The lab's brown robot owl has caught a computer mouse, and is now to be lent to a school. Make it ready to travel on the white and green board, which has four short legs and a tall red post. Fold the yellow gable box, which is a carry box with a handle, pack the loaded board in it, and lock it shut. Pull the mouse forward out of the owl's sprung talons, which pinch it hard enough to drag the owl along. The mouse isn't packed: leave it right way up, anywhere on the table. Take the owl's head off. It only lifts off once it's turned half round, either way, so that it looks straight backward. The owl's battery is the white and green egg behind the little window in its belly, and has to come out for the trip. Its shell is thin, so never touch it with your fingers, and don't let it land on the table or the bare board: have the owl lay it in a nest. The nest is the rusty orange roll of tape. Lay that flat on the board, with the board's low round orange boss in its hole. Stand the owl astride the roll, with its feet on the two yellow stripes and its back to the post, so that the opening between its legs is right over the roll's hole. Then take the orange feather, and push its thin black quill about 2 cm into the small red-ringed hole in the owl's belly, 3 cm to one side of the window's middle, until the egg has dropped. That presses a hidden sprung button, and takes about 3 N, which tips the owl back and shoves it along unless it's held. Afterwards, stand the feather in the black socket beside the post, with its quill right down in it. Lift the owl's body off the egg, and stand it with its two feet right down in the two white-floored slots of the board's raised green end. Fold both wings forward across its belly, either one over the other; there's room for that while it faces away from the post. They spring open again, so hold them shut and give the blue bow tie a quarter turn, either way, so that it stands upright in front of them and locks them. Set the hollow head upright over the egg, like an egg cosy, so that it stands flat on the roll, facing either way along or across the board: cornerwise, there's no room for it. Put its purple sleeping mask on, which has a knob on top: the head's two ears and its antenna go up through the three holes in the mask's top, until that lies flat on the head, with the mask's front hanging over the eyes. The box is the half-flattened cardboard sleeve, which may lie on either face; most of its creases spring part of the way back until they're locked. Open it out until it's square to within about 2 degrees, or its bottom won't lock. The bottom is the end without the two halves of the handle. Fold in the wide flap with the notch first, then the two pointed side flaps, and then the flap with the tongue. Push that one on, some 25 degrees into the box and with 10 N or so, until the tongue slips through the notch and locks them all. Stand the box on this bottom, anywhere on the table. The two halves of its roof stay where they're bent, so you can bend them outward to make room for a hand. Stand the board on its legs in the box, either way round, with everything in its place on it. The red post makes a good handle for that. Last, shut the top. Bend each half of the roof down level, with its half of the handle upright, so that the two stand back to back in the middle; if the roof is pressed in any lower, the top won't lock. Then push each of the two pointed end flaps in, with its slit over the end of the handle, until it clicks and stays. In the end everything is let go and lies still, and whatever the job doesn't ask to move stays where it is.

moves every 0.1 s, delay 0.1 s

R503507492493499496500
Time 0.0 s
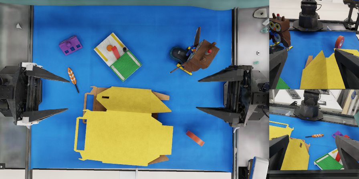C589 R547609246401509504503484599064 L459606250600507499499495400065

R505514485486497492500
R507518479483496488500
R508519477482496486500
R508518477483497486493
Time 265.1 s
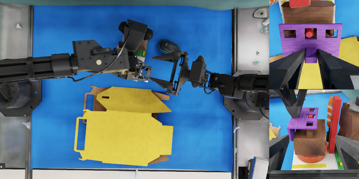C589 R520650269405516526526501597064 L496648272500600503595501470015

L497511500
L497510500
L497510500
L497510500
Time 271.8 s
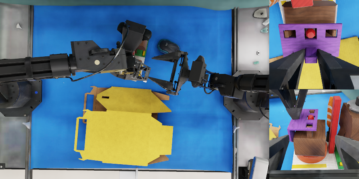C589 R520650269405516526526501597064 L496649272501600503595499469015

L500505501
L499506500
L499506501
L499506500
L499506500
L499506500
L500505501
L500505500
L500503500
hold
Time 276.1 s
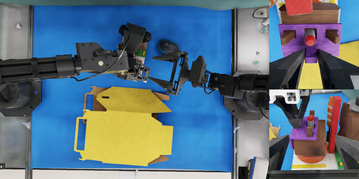C589 R520650269405516526526501597064 L496654272501600502595500469016

L498501500500500501516
hold
hold
hold
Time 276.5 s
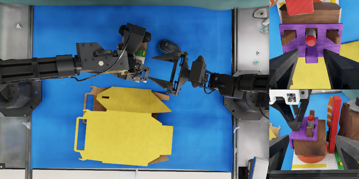C589 R520650269405516526526501597064 L496655272500600502595501469033

hold
R499498499505499495500 L499485500
R499495498510497489500 L499471499
R496491497513496486500 L501463489501500500500
R494489497514495487500 L501460477501499500500
R494492496509496492500 L502470478
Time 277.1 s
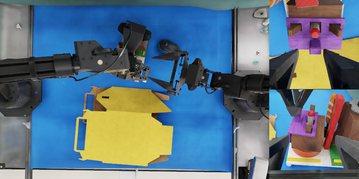C589 R520650269407526525522486596064 L494649271496600502595504471033

R493493495507495493500 L503481470502501500510
R492493494508495493500 L502488465503500501509
R492492493509494492500 L501491458503500502506
R493492494506496495500 L502493468
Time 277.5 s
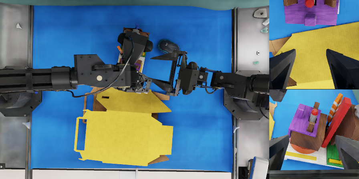C589 R520650269409535524515473595064 L494644261493600504596508472042

R492493494505495495500 L502496469503501501506
R491493494506495494500 L502499468504500502506
R490492493508494492500 L501500459504500503500
R492492493506495495500 L501499467503501502500
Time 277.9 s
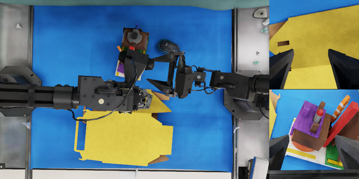C589 R518650268412542522507465593064 L494644250490599507595512473047

R491493493505495495500 L501499467503501501507
R490493493506494494500 L501498467504499500506
R489493493507493493500 L501499460505499501500
R491493493505495495500 L501498468503501500500
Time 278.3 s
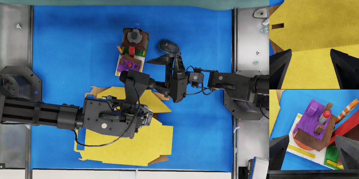C589 R517650266415549520497458591064 L493644239488599511595515474053

R491492493505495495500 L500498467503501500507
R490493492505494494500 L501499466504499500507
R489493492506493494500 L500499462505499500500
R491493493505494496500 L500498467504501499500
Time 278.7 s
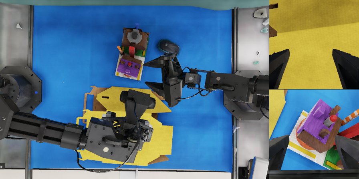C589 R516650265419556518487453587064 L493645228486598515595517476059

R491494494504495496500 L500497472503500498505
R492495494503495496500 L501497477502499498505
R491495494503496497500 L501497479502499498500
R492496495502496497500 L500498481
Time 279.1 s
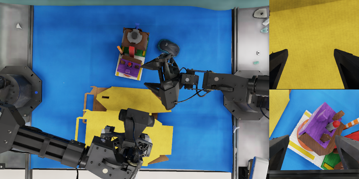C589 R514650264422560516479449584064 L493645219487597518596517477063

R493496495502497498500 L500497483502500498500
R494496496501498499500 L500497486
R494497495501498499500 L501497488
R493496495501498499500 L501497488501500499500
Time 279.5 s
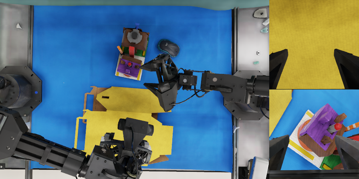C589 R514650263423562516474448582064 L493645214487597520596517477063

R493496495501497499500 L500496489502500499500
R494496496501498499500 L500496488
R494496496 L500496490
R495496497 L501496493
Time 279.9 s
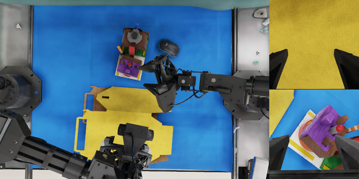C589 R513650263425564515472448580064 L492645211487597521596518478063

R495496497 L501496496
R495495497 L501496497
R495496497 L500496497
R495495497 L500496497
R495496497 L501496498
R495495497 L500496497
R495495497 L500496497
R495495497 L501496497
R495496497 L501496498
R495496497 L500496497
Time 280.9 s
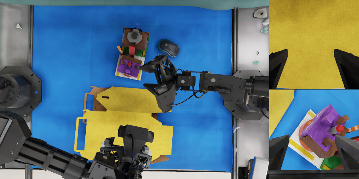C589 R513650263425564515471448580064 L493645211487597522596518478063

R496496498 L500496497
R496496498 L500496497
R497497498 L500496497
R497497498 L500496497
R496497498 L501497498
R497498498 L500497497
R497497498 L500496497
R497497498 L500496497
R496496498 L500496497
R497497498 L500496497
R497497498 L501497498
R496496498 L501497499
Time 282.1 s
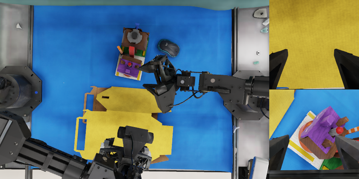C589 R513650262425564515471448580064 L493645210488597522596517478063

R497497498
R497497498
R497497498
R496496498
R495498496502497497500 L500500485501498498500
R493500494504494493500 L499501471503497497500
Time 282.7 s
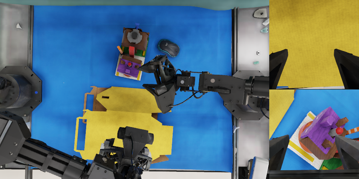C589 R512650262425564515471447580064 L493644210489597522596516478063

R492501493505492491500 L498503458503498496500
R493499495503495494500 L497503469502500498500
R494500495502496494500 L498504471502498497500
R493500494503494492500 L500504470503496496500
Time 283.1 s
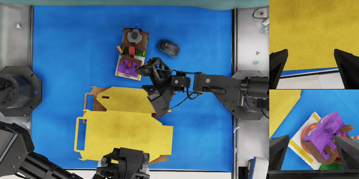C589 R511650261430570513460446574064 L492644198492597524597512481063

R493501493505492490500 L500505463503495496500
R494500495503494494500 L499504472502498497500
R494500495503494494500 L498504471501498496500
R493500494504493492500 L500505468500496495500
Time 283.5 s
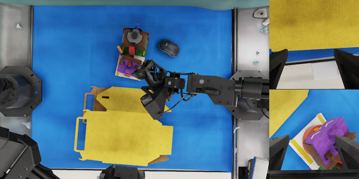C589 R509651259436576511449447568064 L491645186496596526599507486063

R492499493504492491500 L501505463500495493500
R492501492505489488500 L498519469501497497500
R491502492506487486500 L497532478502499500500
R491503491506487485500 L499525492
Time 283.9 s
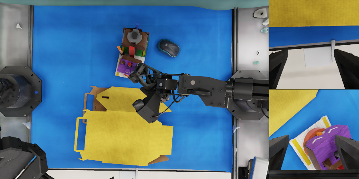C589 R507652258446583509435451558064 L491649175501596526600502491063

R492503491505486484500 L502513500
R492502491505486484500 L502503501
R493502493504486484500 L502501501
R494502493504486484500 L502501501
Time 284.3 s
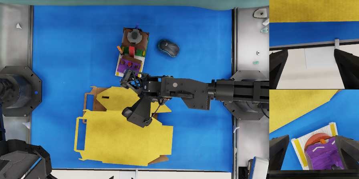C589 R504654256462592507418463543064 L490654174500596528600503491063

R495502494503486484500 L501501502
R496502494502486484500 L501501502
R497502495502486484500 L501501502
R497503496501486484500 L501501502
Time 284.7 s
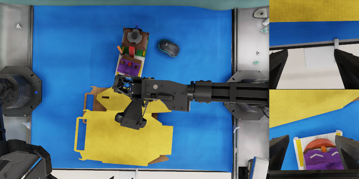C589 R503655254480598505406480526064 L491653174500596528600502491063

R498504496501485484500 L501501502
R499507497500490489500 L501501502
R500508498500495495500 L501501502
R500507498 L501502502
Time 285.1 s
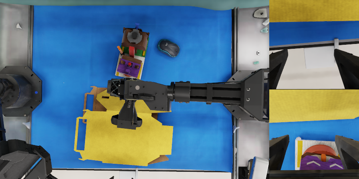C589 R502659254496600505401496512064 L491653174500596528600502491063

R499504498500498500500 L501501502
R500505498 L501501502
R502506499500498498500 L500501501
R501505498 L500501501
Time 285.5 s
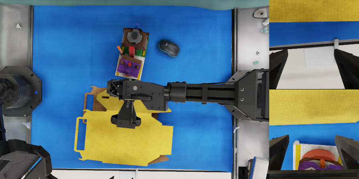C589 R501662254497600505401496511064 L491653174500596528600502491063

R501504498 L500501502
R501501498 L500501502
R502498498 L500501502
R502497498
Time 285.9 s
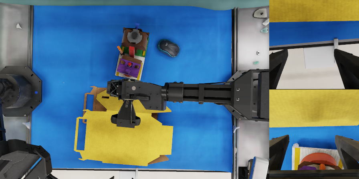C589 R501664254498600505401497511064 L491654174500596527600502491063

R502497499
R503497499
R503497498
R503497498
R503497499
R503497499
R503497499
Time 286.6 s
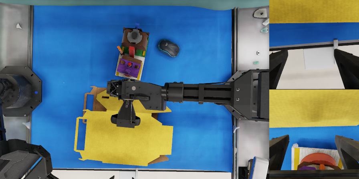C589 R501664254497600505401497511064 L491654174500596528600502492063

R503497498
R503497499
R503497499
R503497499
R503497498
R503497498
R503497499
R503497498
R502506499
R503516501
R503523501
R503525501
R502515496
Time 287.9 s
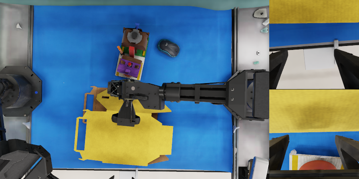C589 R500671254497600505401497511064 L491654174500596528600503492063

R502506491
R502500486
R502499483
R502498484
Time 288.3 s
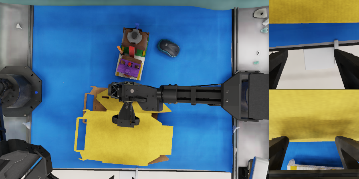C589 R500674252497600505401497510064 L491654174500596528600503492063

R502497485
R502498487
R501497490
R502497493
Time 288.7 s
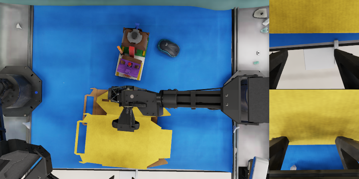C589 R500674248497600505401497510064 L491654174500596528600503492063

R501497498
R503498501
R503498504
R503497507
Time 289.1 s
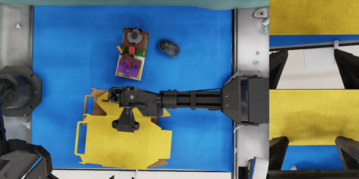C589 R500674248497600505401497510064 L491654174500596528600503492063

R503497505
R503497504
R503497504
R503497504
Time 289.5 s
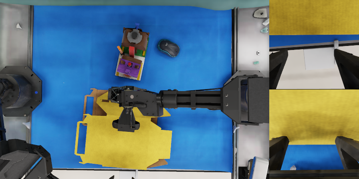C589 R500674248497600505400497509064 L491654174500596528600503492063

R502497504
R502497503
R502497502
R502497502
R500496502
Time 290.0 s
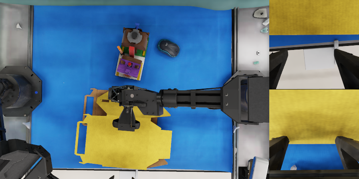C589 R500674249498600505400497509064 L491654174500596528600503492063

R500496502
R500496501
R501497501
R500496501
R500496501
R500496501
R501500508 L500512500
R502505516 L500523501
R503509520 L501529501
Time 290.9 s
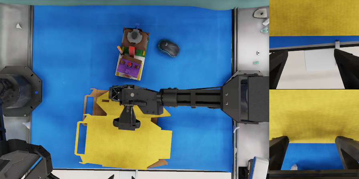C589 R501675250498600505400498509064 L491656174499596528600503491063

R503511521 L500529500
R502511512 L500529501
R501510503 L501526501
R501508498 L501522501
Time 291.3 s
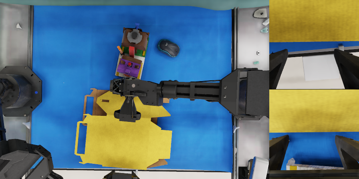C589 R501678256497600505401497510064 L491666175500596528600502491063

R501505493498500499500 L500521504
R501503491496500499500 L500520507
R500503491496500500500 L501515507
R500504491 L501509508
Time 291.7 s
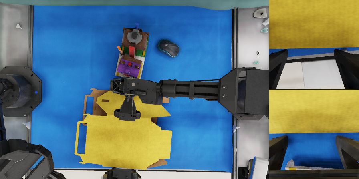C589 R501679256497600503401497511064 L491671175501596527600502491063

R501503492 L501506509
R501503492 L502502508
R501503491 L502496506
R500502490498499500500 L503490505
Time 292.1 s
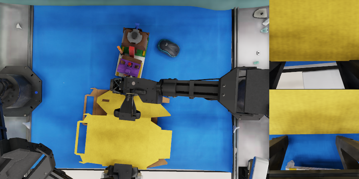C589 R501679256497600502401497511064 L490674178499596529600504491063

R501503489497499499500 L503488505
R500503490 L503490504
R501502492 L503493503
R500502493 L503495502
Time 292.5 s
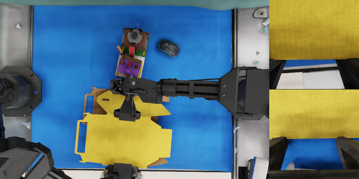C589 R501679255497600500401497511064 L490673179499596528600503492063

R501503493 L502494502
R500503492 L502495501
R501503493 L503495501
R501503493 L503495501
R501503493 L503494501
R500502493 L503494501
R501502493 L503495501
R501503493 L503495501
R500502493 L503494501
R500502493 L503495501
R500502493 L503495501
R500502493 L503494501
R500502493 L503494502
R500502493 L503495501
R500502494 L503495501
R500502495 L503496501
R500502495 L503496501
R500503494 L503495501
R500502495 L503496501
R500502495 L503496501
R500502495 L502497502
R501502495 L502495501
R500503494 L503496501
R500502495 L502496501
R500503495 L503496501
R500502494 L503496501
R500502495 L503495501
R500503494 L503496501
R501503494 L503495502
R500503495 L503496501
R500503494 L503496503
R500504492 L503496505
R500504492 L503493507
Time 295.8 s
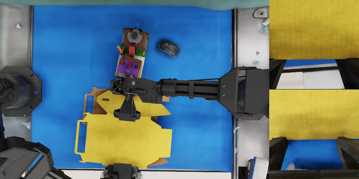C589 R501679255497600500401497511064 L490672179499596528600503492063

R500504491 L503490508
R500504490 L504488510
R500504489498499500500 L504488512
R501504490 L504491511
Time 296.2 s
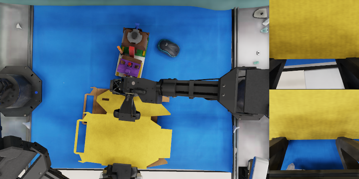C589 R501679255497600500401497511064 L490670179500596527600503491063

R500504489 L505492512
R500504488 L506492512
R500504488498499500500 L506492513
R501504487497499500500 L506492514
